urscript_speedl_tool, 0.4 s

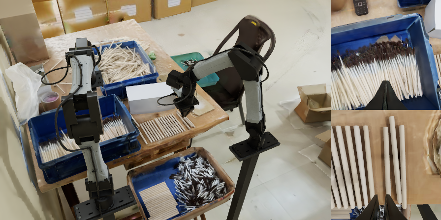R 85 922 996, -9 99 7, 90 5 44, 9. L -295 705 902, -12 90 42, 96 1 27, 0. Camera 981, 0 67 74, 100 0 0

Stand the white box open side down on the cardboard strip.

speedl(in_tool([0.039, 0.020, -0.014, 0.13, 0.31, 0.07]), a=5) # right
rq_move(237) # right
speedl(in_tool([0.048, 0.075, 0.075, -0.03, -0.03, 0.08]), a=5) # left
rq_move(255) # left
